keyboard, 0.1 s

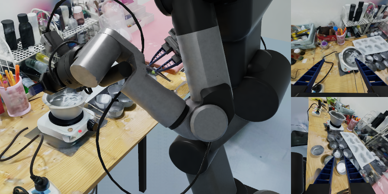R 34 638 1094, -80 49 -36, -54 -32 78, 31. L -256 518 796, -58 60 55, 69 1 73, 102. Camera 746, 0 58 82, 100 0 0

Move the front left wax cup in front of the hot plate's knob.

R> d2 f3 s6 i1 q2 l1 x5
